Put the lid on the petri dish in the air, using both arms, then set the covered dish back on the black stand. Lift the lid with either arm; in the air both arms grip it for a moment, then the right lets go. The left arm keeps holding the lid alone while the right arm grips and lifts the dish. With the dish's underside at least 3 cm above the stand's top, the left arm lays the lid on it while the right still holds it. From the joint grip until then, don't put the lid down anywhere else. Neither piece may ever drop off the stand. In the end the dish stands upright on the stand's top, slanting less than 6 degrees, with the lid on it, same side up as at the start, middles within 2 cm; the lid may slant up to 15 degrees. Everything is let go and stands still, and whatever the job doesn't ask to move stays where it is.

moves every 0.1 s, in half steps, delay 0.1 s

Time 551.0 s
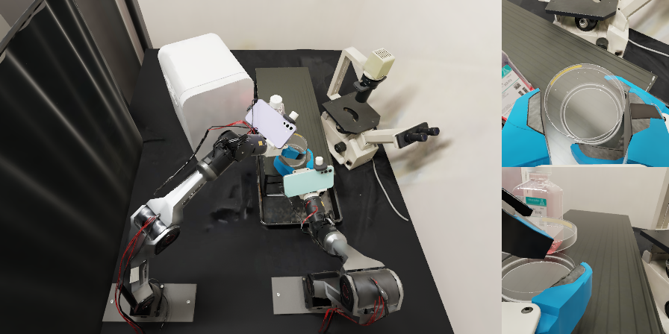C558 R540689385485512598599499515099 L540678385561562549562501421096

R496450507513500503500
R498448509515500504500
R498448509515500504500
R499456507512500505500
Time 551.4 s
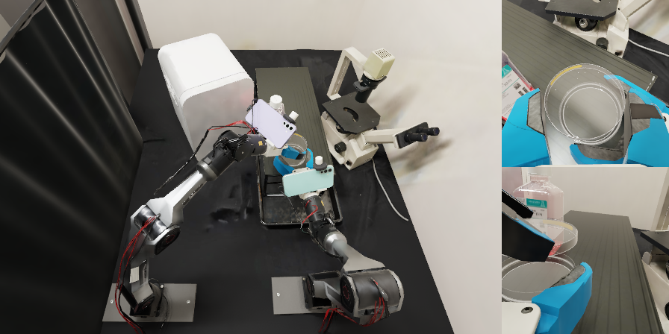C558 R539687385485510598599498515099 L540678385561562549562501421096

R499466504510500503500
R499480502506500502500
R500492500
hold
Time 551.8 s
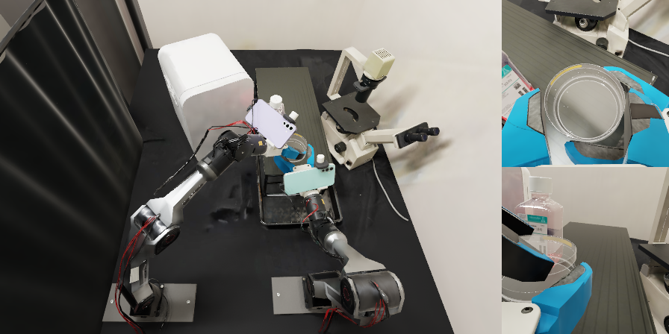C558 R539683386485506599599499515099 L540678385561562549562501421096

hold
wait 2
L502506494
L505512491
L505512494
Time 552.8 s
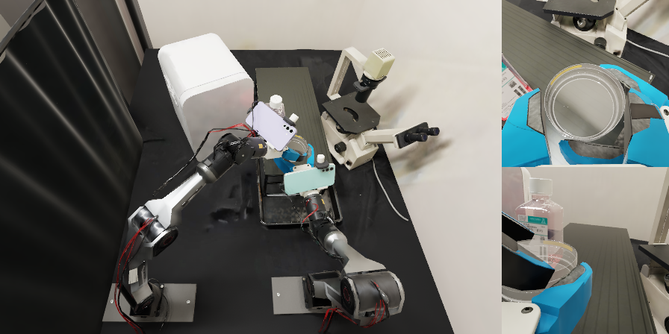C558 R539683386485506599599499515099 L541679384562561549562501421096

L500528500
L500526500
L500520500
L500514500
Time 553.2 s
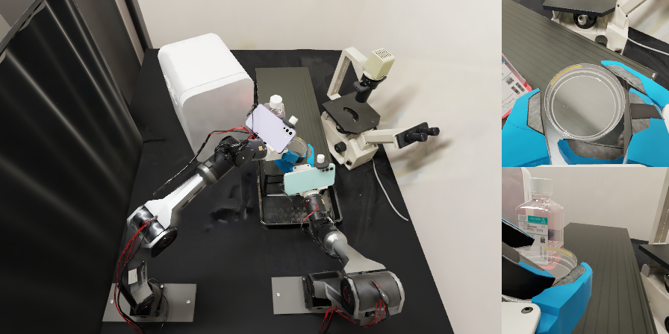C558 R539683386485506599599499515099 L541681384561561550562501422096

L500512500
L500512500
L501510498
L501508498
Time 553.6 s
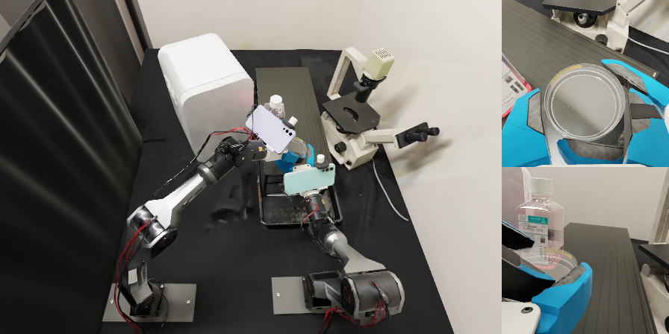C558 R539683386485506599599499515099 L541682384561561550562501422096

L501506498
L501506498
L501504498
L500504500
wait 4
L500502500498500499514
L500502500498500499509
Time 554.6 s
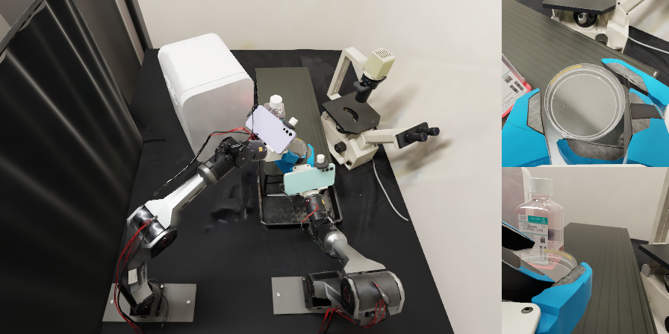C558 R539683386485506599599499515099 L541682384561562549562501422101

hold
hold
hold
hold
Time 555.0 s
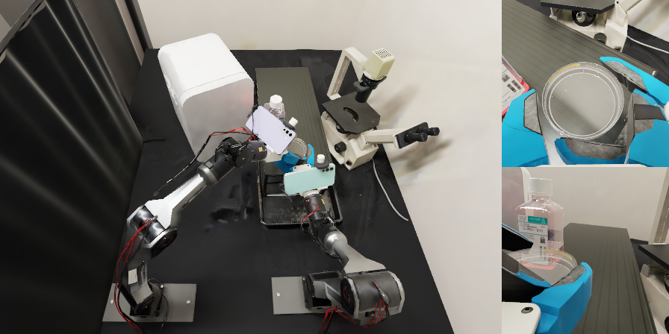C558 R539683386485506599599499515099 L541683384562562549562501421105

hold
L499490502
L499482502
L497466500
L494452501
R502504501 L482442490503500500506
R503510503 L470434483504500498506
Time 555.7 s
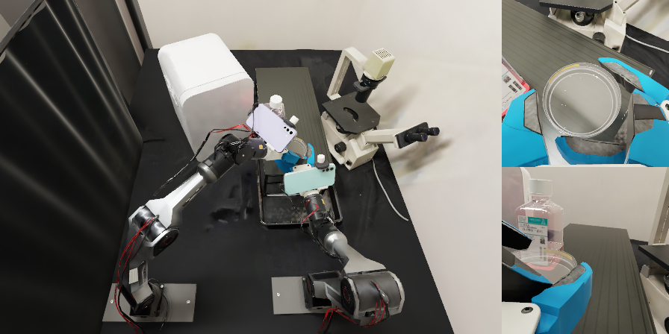C558 R539682386485505599599499515099 L541679383561563548561500421107

R511532509494500501500 L456440474504498498509
R521552515490500500500 L449442468505496497506
R524562515490500500500 L446454465504494495508
R518558510490500500500 L448464472504494495506
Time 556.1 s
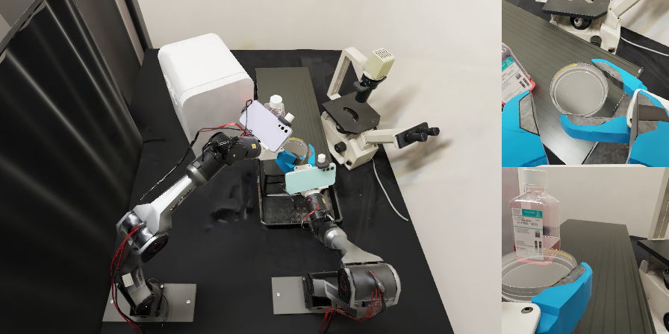C558 R542688388485509598599499515099 L534672376562562548561500421118

R512546507494500501500 L457468483505494497500
R507530504 L463470488507494495506
R506520499 L470474493507492495506
R504514498 L473476495507492495500
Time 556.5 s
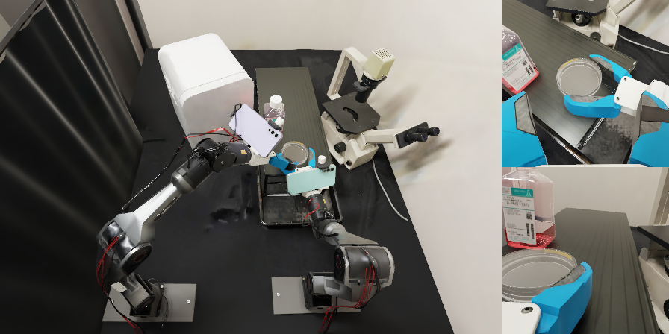C558 R543693389485511598599500515099 L529670372562562549562499422126

R503514497 L476478498505494497500
R503514497 L480478496507496498500
R504514495 L483478496507496498500
R503514497 L483478496507496495500
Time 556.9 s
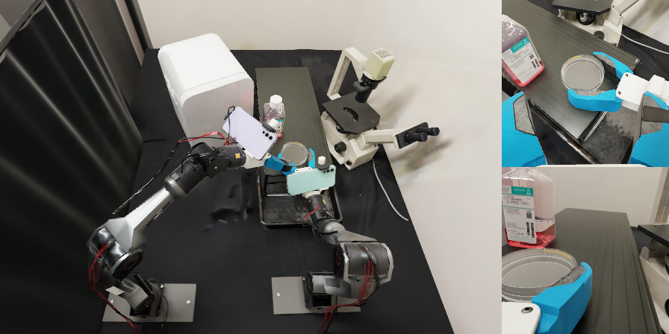C558 R543694389484510598599500516099 L526670371561561551564500423127

R503514497 L485478496507496495500
R504512498 L490478500505498497500
R503512497 L495478503505498497500
R504510498 L497480503505498497500
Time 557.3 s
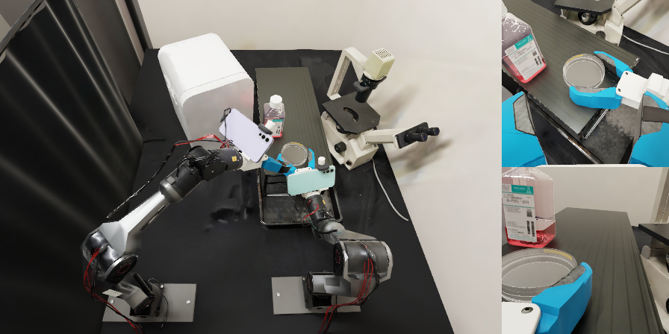C558 R542694389484510598599501516099 L524669370561560552565500424127

R505510497 L496480505506498499500
R504508498 L496480505506498499500
R504506498 L497482503
R501504498 L499484502
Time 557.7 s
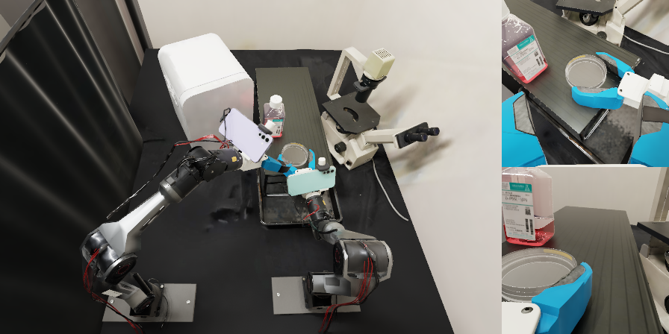C558 R543695389485511598599500515099 L524669370560560553566501425127

R501504498 L502486501
R500504500 L502490501
R500504500 L502494501
R500504500
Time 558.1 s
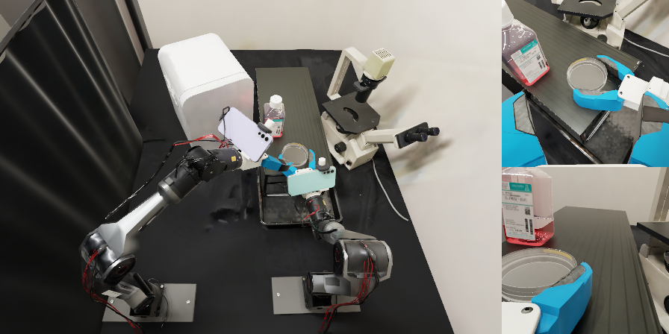C558 R543695389485510598599500515099 L524667370560559554566501425127

hold
hold
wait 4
R500502500498500499514
R500502500498500499514
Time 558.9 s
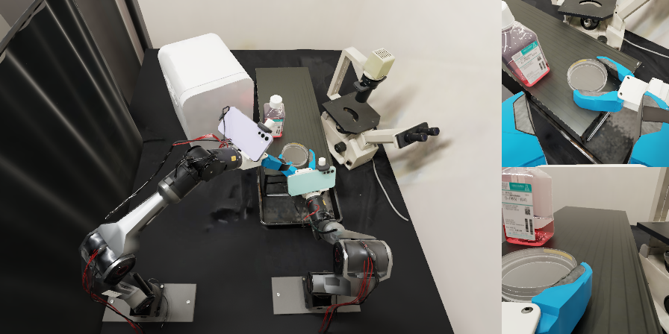C558 R543695389485511598599500515104 L524667370561559554566501425127

R500502500498500499508
hold
hold
hold
R500494487500500500515
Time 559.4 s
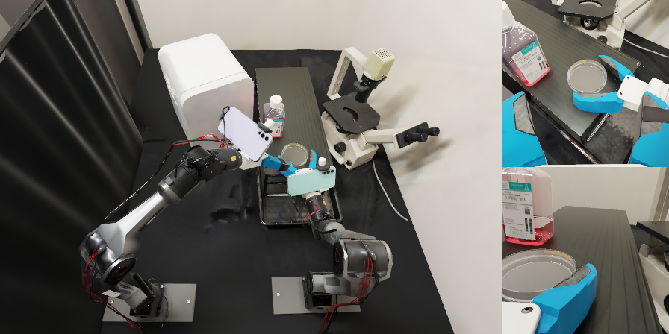C558 R543695389485511598599500515112 L524667370561559554566501425127

R502486476500500500515
R503474461500500500514
R507462454502500501508
R508448447503500503511
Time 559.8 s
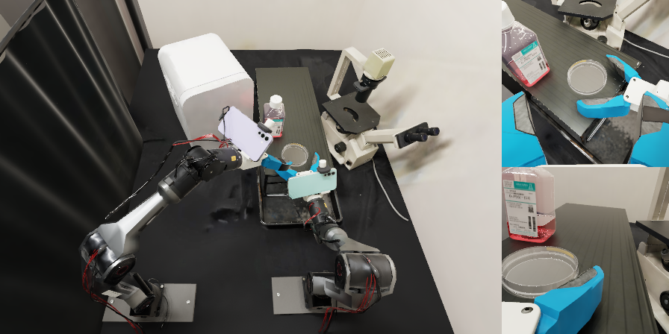C558 R544693383485513598599498515133 L524667370561559554566501425127

R509440442502500504508
R505458460
R501480480
R499488494
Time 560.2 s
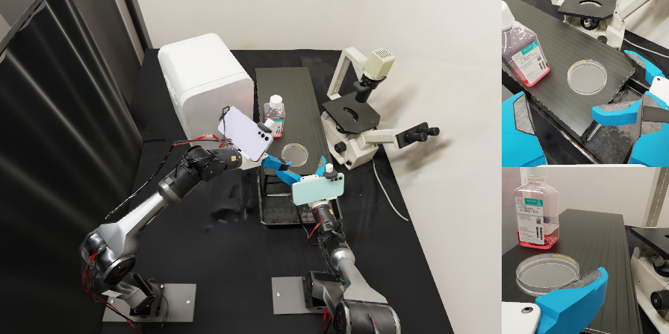C558 R545687376485513598599498515141 L524667370561559554566501425127

R498486499
R498484499505500504500
R497484500506500502500
R497486500505500504500
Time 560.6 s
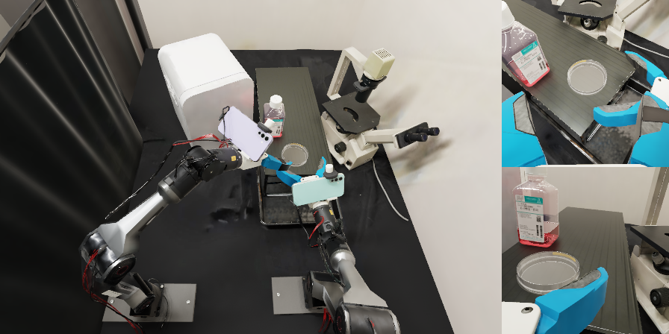C558 R545687376485513598599498515141 L524667370561559554566501425127

R497488500
R497490500
R497492500
R497494500
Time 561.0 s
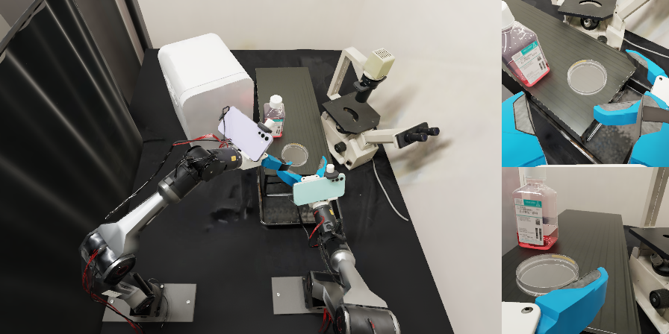C558 R546686376486512598599499514141 L524667370561559554566501425127

R500498500
hold
hold
hold
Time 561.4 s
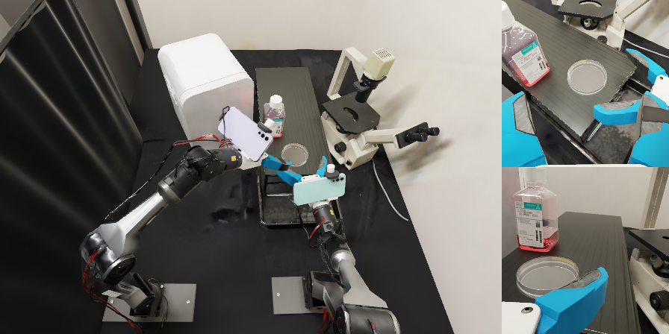C558 R546685376486511598599500514141 L524667370561559554566501425127

hold
hold
hold
hold
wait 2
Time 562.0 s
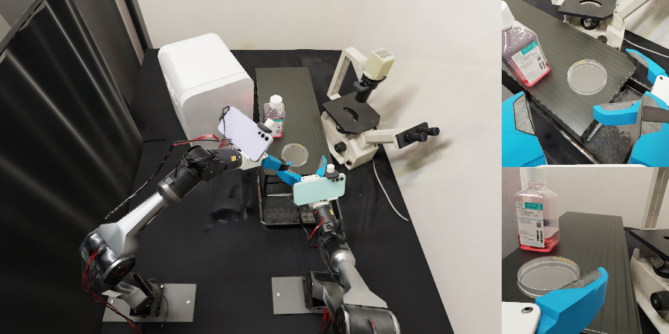C558 R545685376485511598599500515141 L524667370561559554566501425127

hold
hold
hold
hold
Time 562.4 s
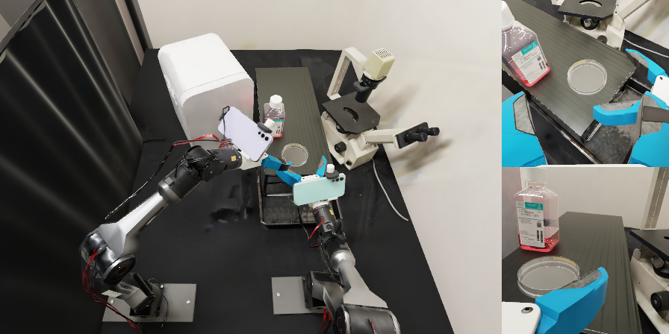C558 R545685376485511598599500515141 L524667370561559554566501425127

hold
hold
hold
hold
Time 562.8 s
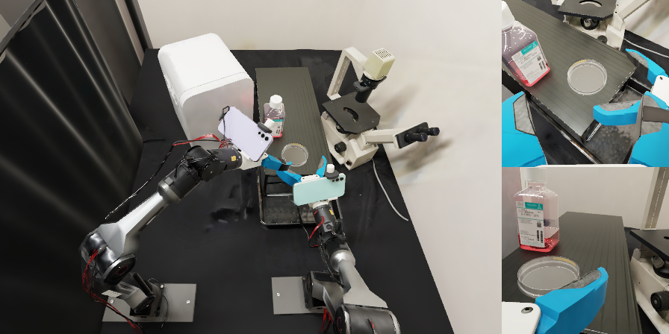C558 R545685376485511598599500515141 L524667370561559554566501425127

done
